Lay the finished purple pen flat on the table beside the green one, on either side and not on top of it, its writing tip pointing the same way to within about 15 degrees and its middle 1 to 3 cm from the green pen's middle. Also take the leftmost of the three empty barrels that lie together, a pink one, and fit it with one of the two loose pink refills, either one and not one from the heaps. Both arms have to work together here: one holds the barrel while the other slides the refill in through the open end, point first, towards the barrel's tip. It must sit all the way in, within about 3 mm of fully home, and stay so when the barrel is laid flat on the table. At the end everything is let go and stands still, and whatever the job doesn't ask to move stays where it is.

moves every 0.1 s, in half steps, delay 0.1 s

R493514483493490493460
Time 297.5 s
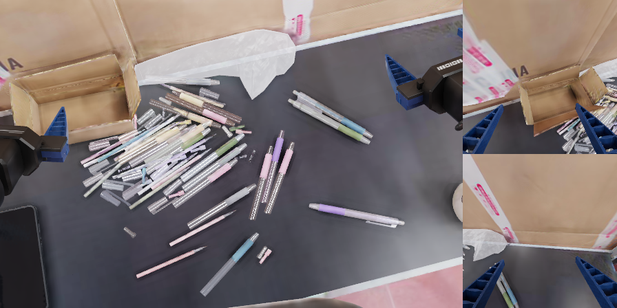C573 R562665336471558576593500536101e583654226 L432672318507562578600497493101e429664210

R487526466486480484460
R476550434475464468460
R465566410466450458460e588434509
R461574401461444453469e591420526
R468578396459442449485
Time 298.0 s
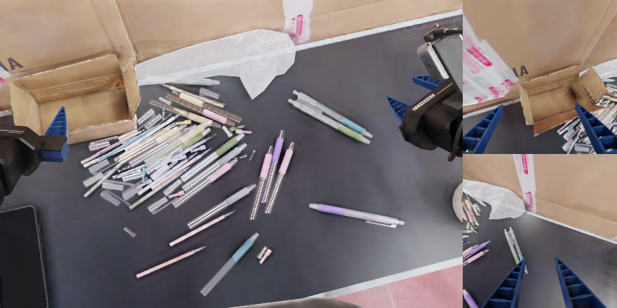C573 R556676321468578553578490562035e593646228 L432672318507562578600497493101e429664210

R463574399461440451500
R460570403461442453500e536420593
R466564408464446456500e526408609
R476560417468450459500
R482542445478464470500
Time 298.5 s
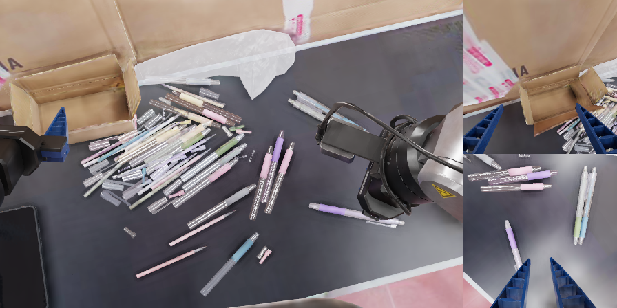C573 R547695295489599510535495594027e603628246 L432672318507562578600497493101e429664210

R488524470487476482500e480466564
R496508489493490491500e491478533
hold
hold
hold
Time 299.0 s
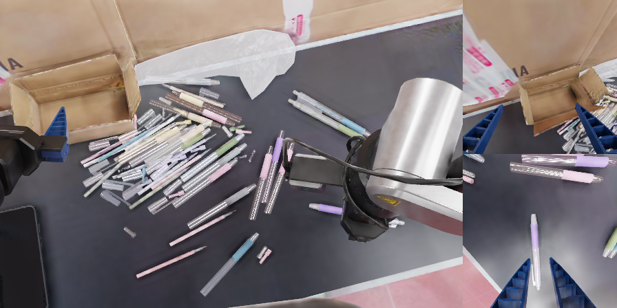C573 R544699289500600500520500598027e599622258 L432672318507562578600497493101e429664210

hold
R503504496
R503508494
R505510493
R504510490e509470509
R503510492e508462513
R507508497
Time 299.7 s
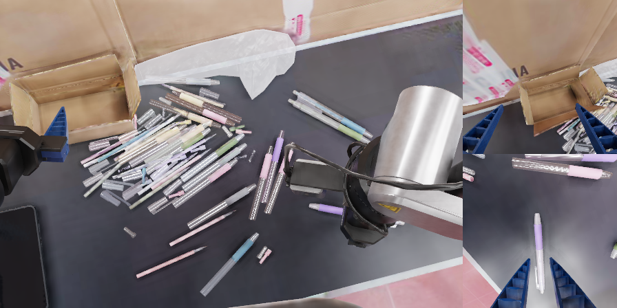C573 R545701287500600499521501598027e600620258 L432672318507562578600497493101e429664210

R502510498
R502512498
R500512498e500478512
R498514498e500474516
R505508505
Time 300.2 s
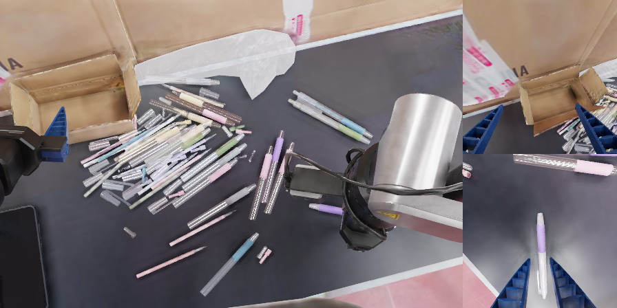C573 R545704287500600499521501598027e600616260 L432672318507562578600497493101e429664210

R504506503
R502506502
R500506500e499486508
R498506500e498484510
R502504502
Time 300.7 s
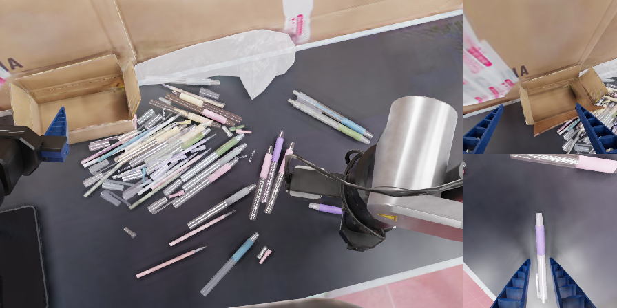C573 R545706287500600499521501598027e600614262 L432672318507562578600497493101e429664210

R500500500
hold
R500498500
hold
R500498500500500500473 L507504495500504500460
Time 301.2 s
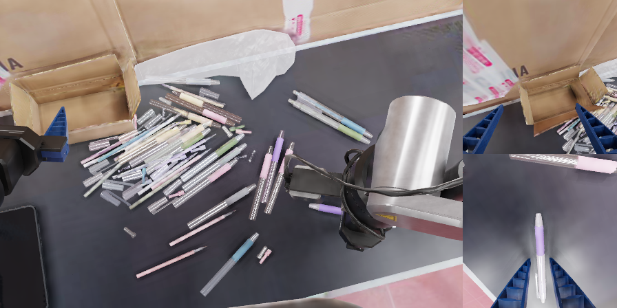C573 R545706287500600499521500598026e600613263 L432672318507562578600497493101e428663210

R500500498500500500473 L514508488498508502460
R500490500500500500486 L526516478497516504460e451490474
R500482500500500500491 L537522469497522504460e434484466
R499472508500484500491e500468512 L538528463495526505460
R496466514500470500491e498460516 L540526466495524503475
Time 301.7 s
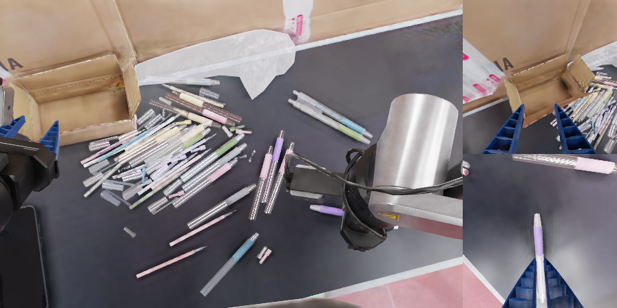C573 R545704287500600499519501598009e600612263 L438676313516563576598499481034e420661205

R493474529502446500491 L538524465495524503490e453480477
R491486535502428500491 L540524466495524503500e448478480
R493494535502424500491 L538526463495526505500
R489496535502424502491 L542526464495526503500
R489496535500424502491 L540526466495524503500
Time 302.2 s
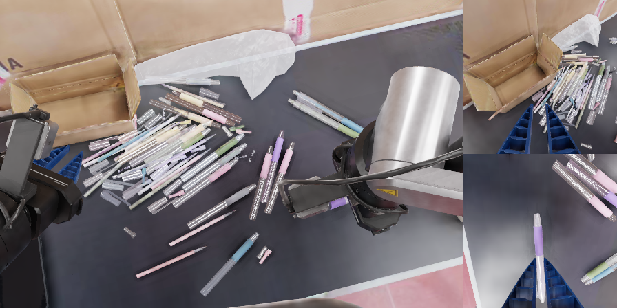C573 R544699293501600500462501592009e598606267 L448682305530567568591501460017e411658200

R489496535500422500491 L540526466495524503500
R488496537502422500491 L540526466495524503500e470484497
R489498535502424500491 L538526465495524503500e470484499
R491498535500424500491 L538526463495524503500
R489500535500424500491 L540524466495524503500
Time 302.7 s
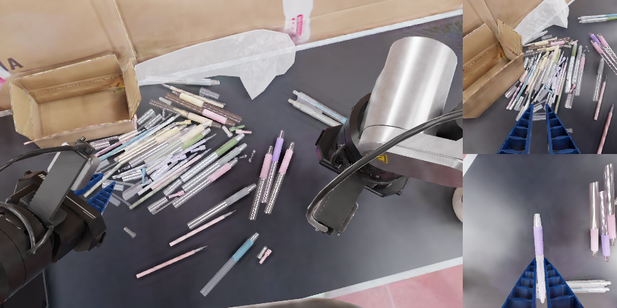C573 R541698302501600500410501543009e595605271 L458688296541570558580502441017e406655199

R488502537500424500491 L540526466495524503500
R489504535500424500491 L540524466495524503500
R490504537500424502491 L540524466495524503500
R491504535500422502491 L540524466495524503500
R491504535500424500491 L540526466495524503500
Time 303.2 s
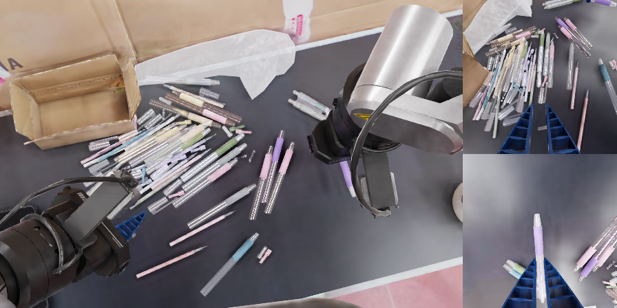C573 R539699310500600500404500471009e590605275 L469694287551573546566502425017e404654200

R489506535500424500491 L540526466495524503500e486494524
R489506533500430500491 L535524467495524503500e486494526
R489506531502436500491 L533520471495522503500
R491504521502456500491 L523514479497514504500
R494502513500474500491 L516510486498510502500
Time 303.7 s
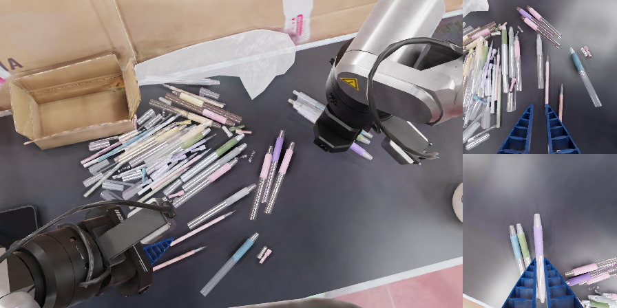C573 R537700318500600500441501420009e585606278 L478699280556576533550500413017e402653205

R497500506500488500491 L507504495
hold
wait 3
R496504501500498500491
R492506501
R490508500500496502491 L500504498
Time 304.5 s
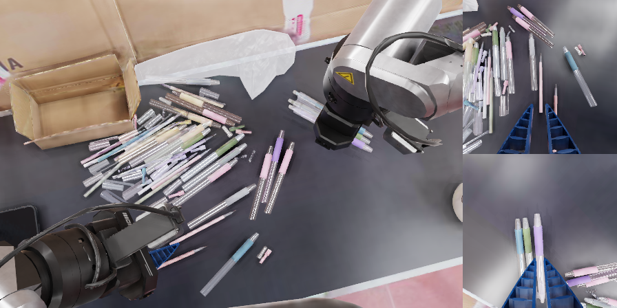C573 R537701319501600500448501415009e584606279 L479700278557577530547500412017e403653206

R490508500 L502508498
R494510499 L502512498
R494512497 L502512498
R498514498 L500512498
R498514498e491498505 L502510498
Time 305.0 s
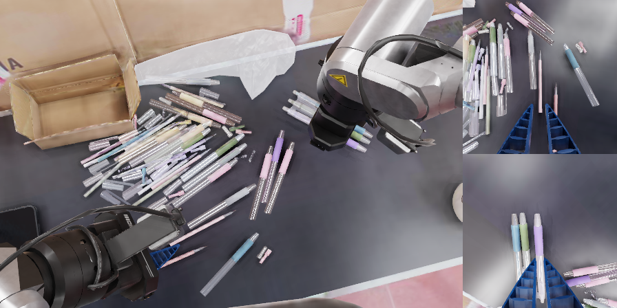C573 R535703319500600501449500414009e582607280 L479703278557577530547500412017e403654205

R500514498e493498505 L502510500
R500512500 L502510500
R500508502 L500510500
R500504500 L502508498
L502508498
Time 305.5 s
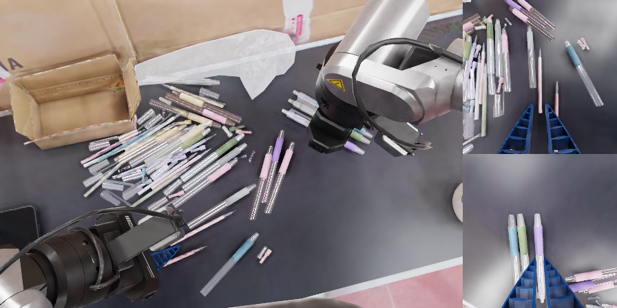C573 R535705319500600501449500414009e581607280 L479705278557577530547500412017e403654205

L502506500
L500506500
L502506500
L502508500
L500500500
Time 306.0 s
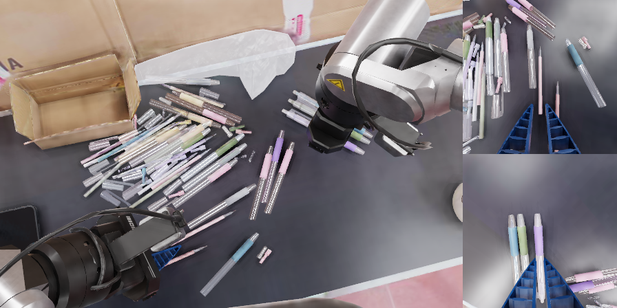C573 R535705319500600501449500414009e581608280 L479706278557576530547500412017e404654204

L500500500
hold
hold
hold
hold
R500500500500500500514 L500500500500500498483
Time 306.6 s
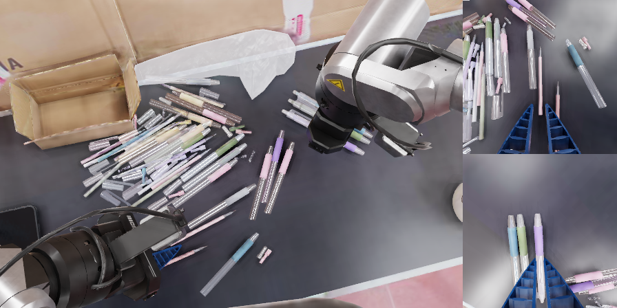C573 R535705319500600500449500414009e581608280 L479706278557577530547500412017e404654205

R500500500500500500511 L500500500500500498483
R500500500500500500508 L500500500500500500494
hold
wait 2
R500490500 L500494500
R500482500 L500486500
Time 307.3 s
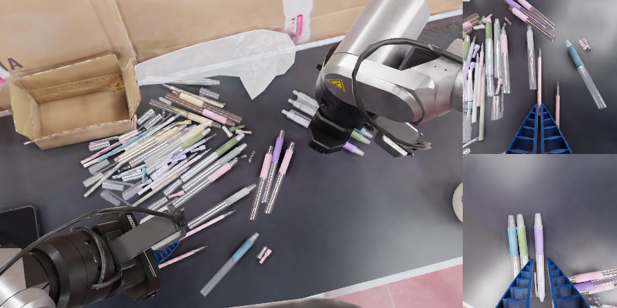C573 R535705319500600500449500414019e581607280 L480706278557576530547500412004e404654205

R491468493500514500500 L497470508
R480462483502530500500 L496456514
R459470461502552500500 L486448540506498499497
R448480445500570500500 L476446563509498497497
R439488438500574500500 L477460555507498497497
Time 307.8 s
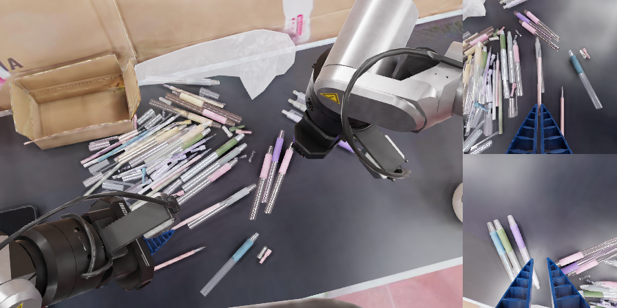C573 R530699313500600500424500434019e582605280 L478697283557576531547501412004e402653209

R437492438500574500500 L484476538
R437500436500574500500 L494490515
R439506436500576500500 L497496506e486488510
R443510439500568502500e461512514 Le485488506
R448510443500562502500e459506516
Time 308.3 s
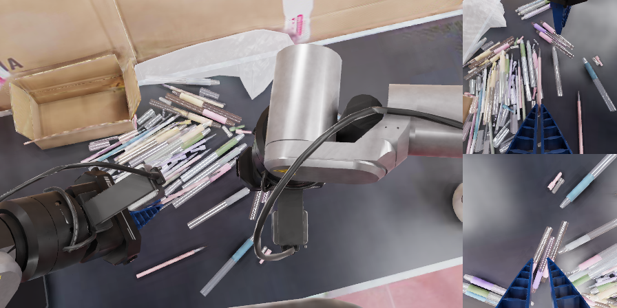C573 R515699297500600500400500502019e576609282 L475693290558574534548502412004e399651214

R465506462500542498500
R477504476500524498500
R491502491502512500500
R497500495e495490503
Re497488504
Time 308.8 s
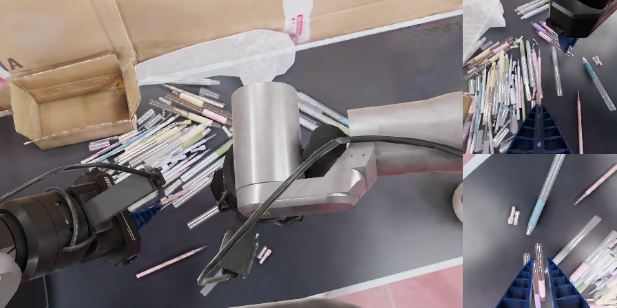C573 R508701290500600500405500531019e570611284 L475693289558574533548502412004e399650214

R503498505
R504498503
hold
hold
hold
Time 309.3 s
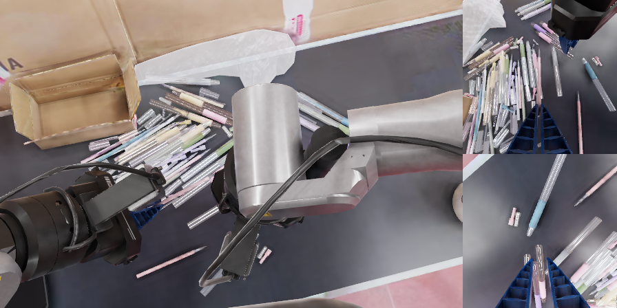C573 R508701290500600500405500531019e570610285 L475693289558574533548502412004e399650214

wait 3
R498504498500498500500
R497508495500496500500
R495510493498494500500
R495512493498494500500e487488506
R497514495e489486506
R500512500
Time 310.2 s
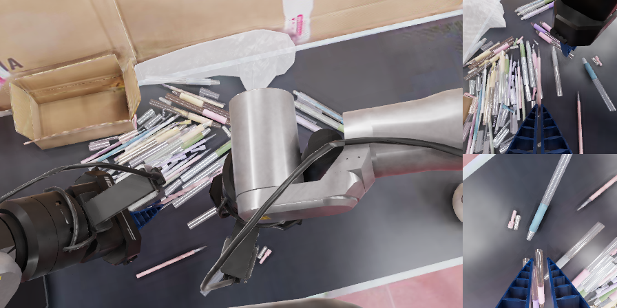C573 R507703289500600500404500527019e569609285 L475693289558574533548502412004e398650214

R500512500
R498512500
R498512498
R498510498
R498508498e493492505
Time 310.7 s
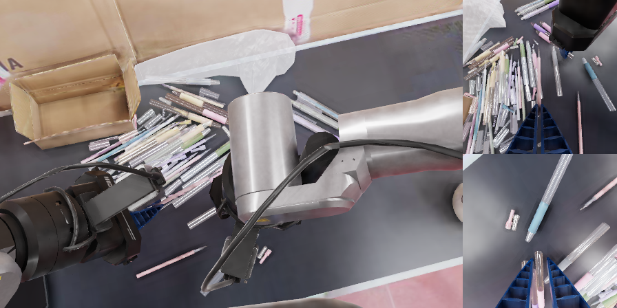C573 R507705289500600500404500527019e567609286 L475693289558574533548502412004e398650214

R498508498e491490505
R500506500
R500508500
R500500500
hold
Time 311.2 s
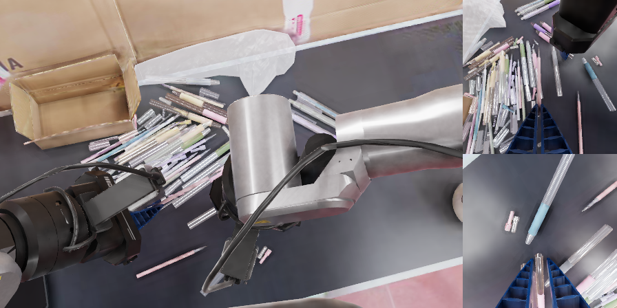C573 R507706289500600500404500527019e567608286 L475693289558574533548502412004e398650214

R500498500
hold
R500500500500500500481
R500500498500500500481
R500500498500500500492
R500500500500500500492
R500500500500500500492
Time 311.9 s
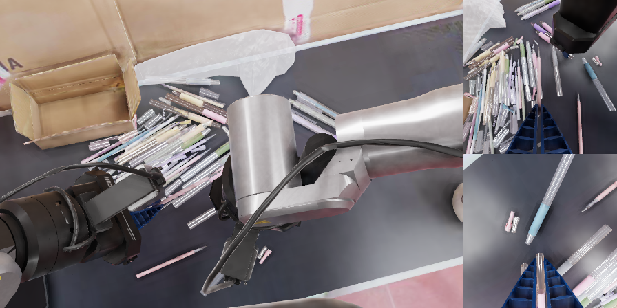C573 R507706289500600500404500527009e567607286 L475693289558574533548502412004e398650215

R500492500 L504494511509508505497
R500484500 L507488521519518511497
R504468503498506502492 L512476542537534520497
R508456503495512503492 L515470557550546528497
R529458511485536508492 L519464562554552531497
R545466511474560514492 L519460560554552531497
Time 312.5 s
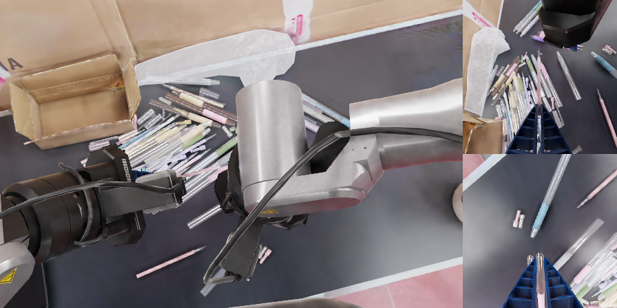C573 R509699288499600495406500535009e571604285 L478688298556573539519534408004e397647223

R555472521469572515492 L522452556554552531497
R552474518469572515492 L525448548554552531497
R539476522470572514492 L528440543554552529497
R529480521470572514492 L530436539554552531497
R519482523469570515492 L533430533554552531497
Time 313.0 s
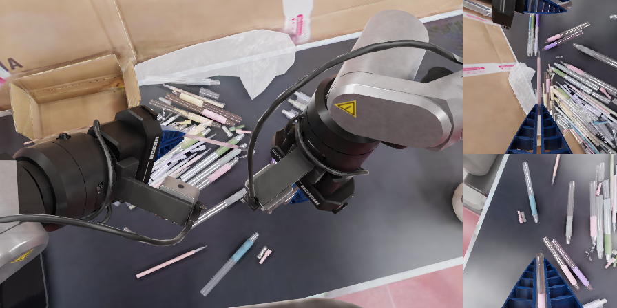C573 R520692292476594475443507582009e588601277 L484674311558567546465572440004e395639237

R515484523469570515492 L536426532554552529497
R508484526470572514492 L538454514539538520497
R506484525470570514492e533520467 L538484500524522514497
R507486523472564514492e531522466 L539508486509510505497
R505488519472560514492 L535516483
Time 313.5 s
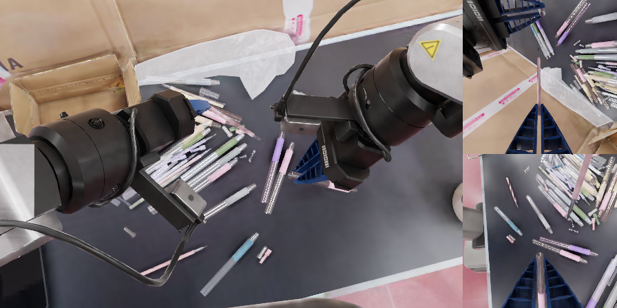C573 R522687297448581475499529596009e596603270 L493664315561562549438576482004e396633246

R504492515480542509492 L524516486
R504496511489526504492 L516510490
R501498504495512503492 L507504495
L503502496
hold
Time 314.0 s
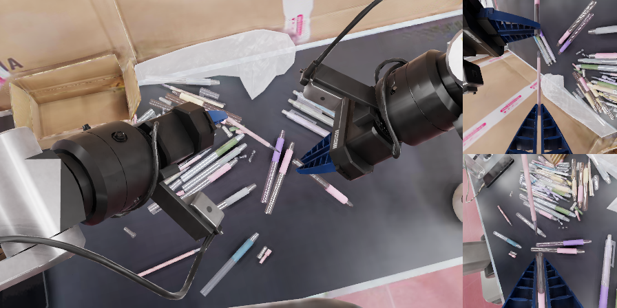C573 R523685300437575481522542588009e600604265 L498666313562562549438576483004e399636247

hold
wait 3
L504502499
L508504499
L510506498
L509506497
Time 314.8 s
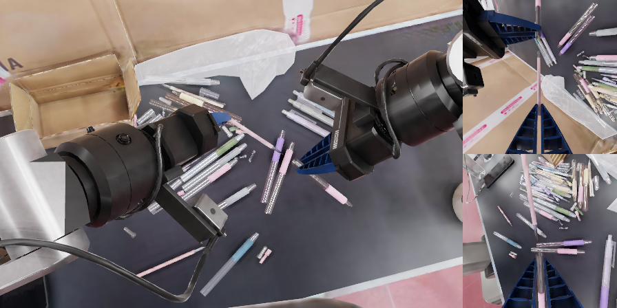C573 R523685300436575481522542588009e600604265 L499666312562561549438576483004e400637247

L509506497
L509506497
L509506497
L509508497
L509508495
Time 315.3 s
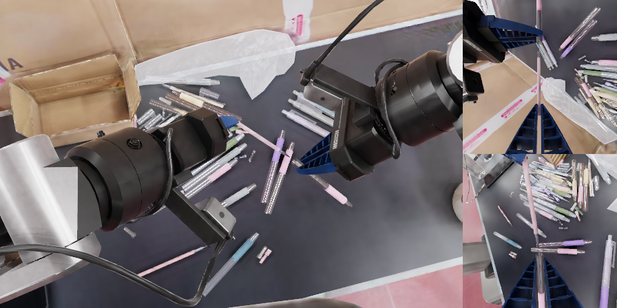C573 R523685300436575481522542588009e600604265 L501667311562561549438576483004e402638247

L507508495
L507506495
L507506495
L509506495
L509506495
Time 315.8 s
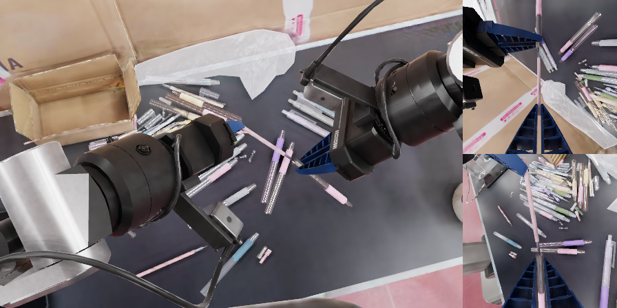C573 R523685300436575481522542588009e600604265 L503669310562562549438576483004e403640247

L509508495
L509508497
L508508499
L508508499
L508508499
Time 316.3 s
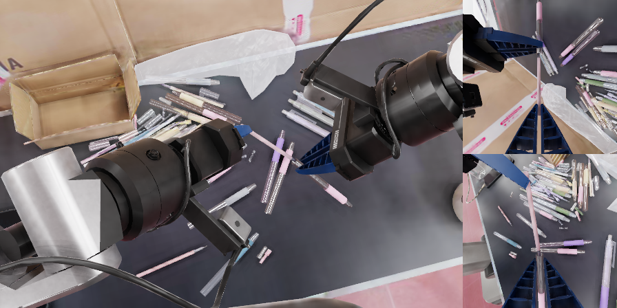C573 R523685300436575481522542588009e600604265 L506670309562561549438576483004e405641247

L508508499
L507508497
L507508497
L509508495500502500497
L509508495
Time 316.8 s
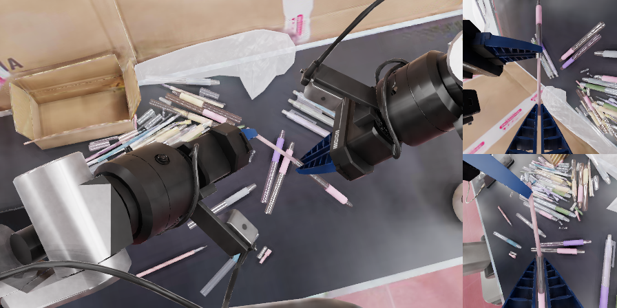C573 R523685300436575481522542588009e600604265 L508672309562562549438576483004e407643247

L509508497498504500497
L509506497
L504504499
L502502500
hold
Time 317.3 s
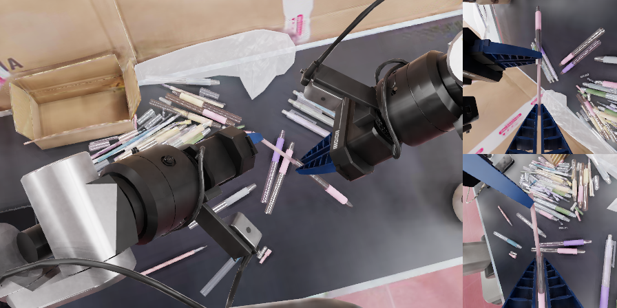C573 R523685300436575481522542588009e600604265 L509674308563562547437576484004e408643247

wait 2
L509504497496504499497
L515508494494506499497
L521514495494508499497
L527520494492510499497
L530522490494506499497
L530520486
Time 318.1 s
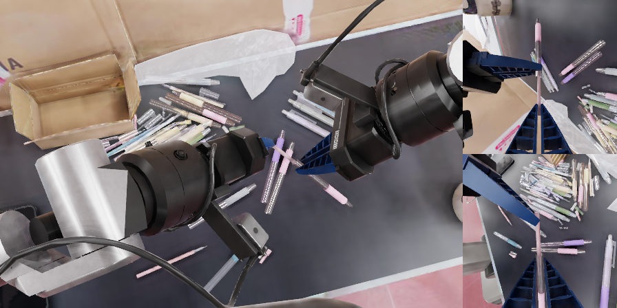C573 R523685300436575481522542588009e600604265 L514677307566564540437576483004e410642249

L529520482
L527520484
L520514487
L516510490
L507506495
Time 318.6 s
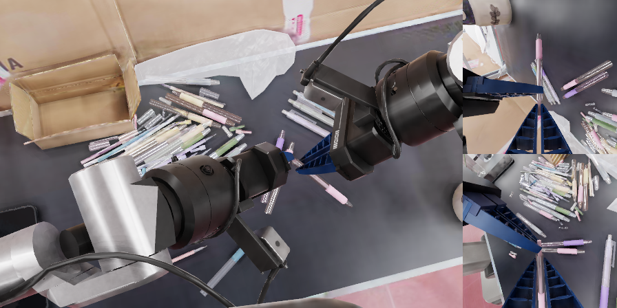C573 R523685300436575481522542588009e600604265 L520681303566564539437576483004e415646249

hold
hold
hold
hold
L500500500500500500519
L500500500500500500519
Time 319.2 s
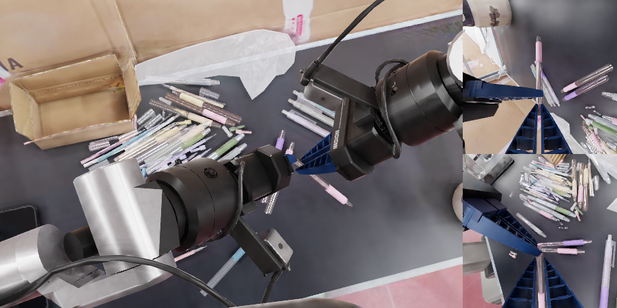C573 R523685300436575481522542588009e600604265 L521682303566564539437576483006e416646248

L500500500500500500514
hold
hold
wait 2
L477482507
L455466513
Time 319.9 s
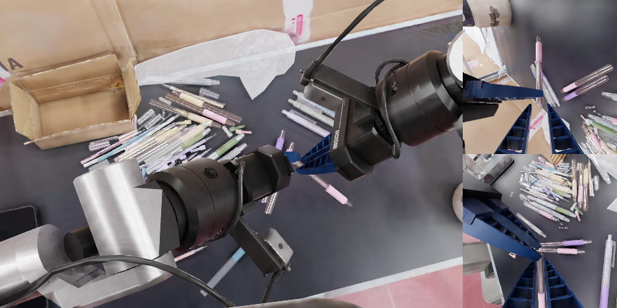C573 R523685300436575481522542588009e600604265 L520681302567564539437576483022e414645248

R506510499506498487491 L427442517
R514518498512496476491 L414430509
R525530496521490457491 L412428509
R535544495529488442491 L418434506
R528542492534482438492 L443452503
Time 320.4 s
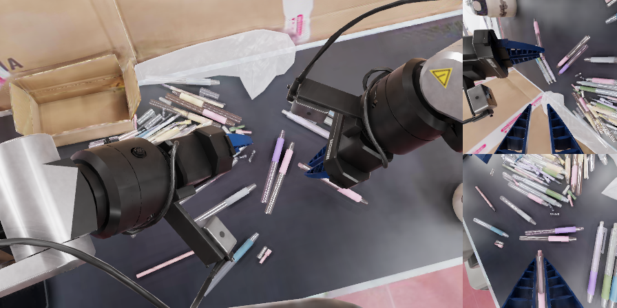C573 R527691300458590488528525593009e598600268 L502667304567564538437576483022e399635248

R522540491532482438492 L465468503
R511540492517488456492 L486484500
R503544492502492476492e460538526 L493494503
R509538497496500485492e474538514
R503532496495502491492
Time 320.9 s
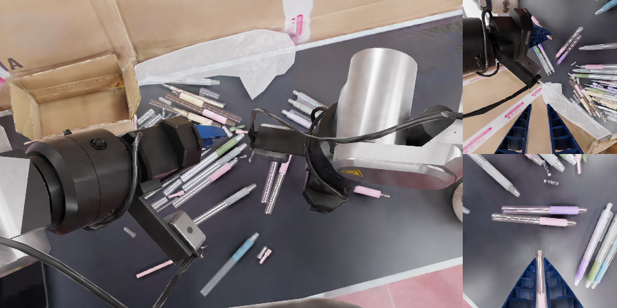C573 R532702299496600502523499597009e588602277 L496662305566564539437576483022e393630246

R502518500497500493492
R504512499
R504506499
R502504500
hold
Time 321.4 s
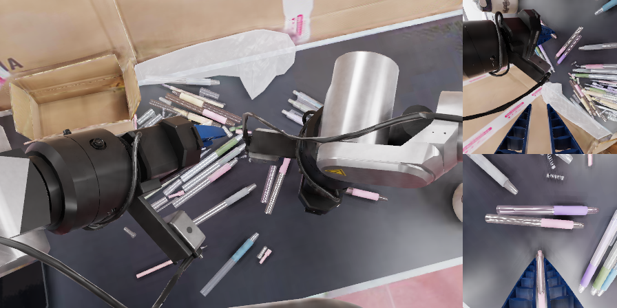C573 R532705299500600500523500597009e585605278 L496662305566564539437576483022e393630246

R504502499
R504502499
R504502499
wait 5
R500500500500500500516
R500500500500500500516
R500498500500500500512
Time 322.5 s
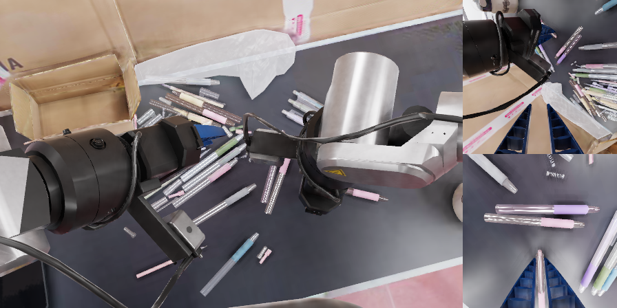C573 R532705299500600500523500597022e585605278 L496662305566564539437576483022e393630246

hold
R500484500
R500468502
R497446506
R497432506
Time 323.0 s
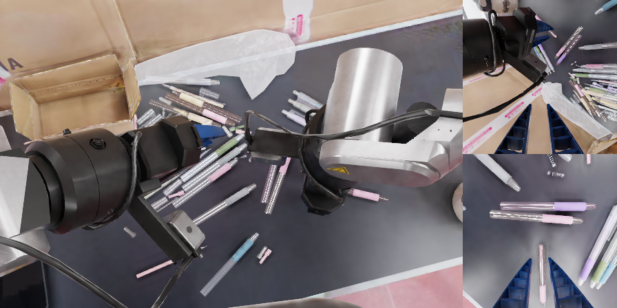C573 R533700298500600499524501597023e586602278 L496662305566564539437576483022e393630246

R495440505
R495452507
R497474504
R497488506
R498496502
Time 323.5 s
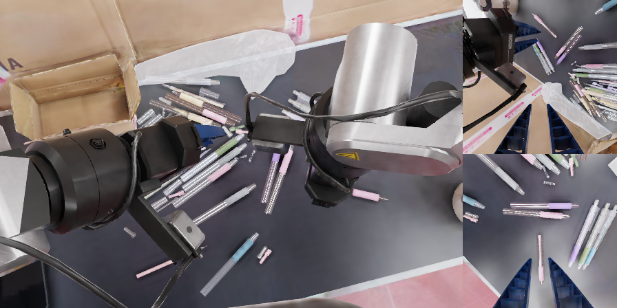C573 R533691298500600500524500597023e588597277 L496662305566564539437576483022e393630246

R498496502
hold
hold
hold
hold
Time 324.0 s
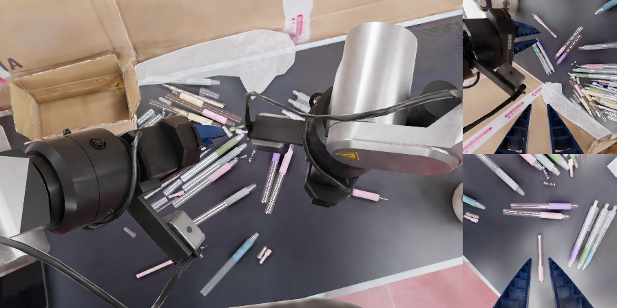C573 R532690299500600500524500597023e588597277 L496662305566564539437576483022e393630246

hold
hold
hold
hold
hold
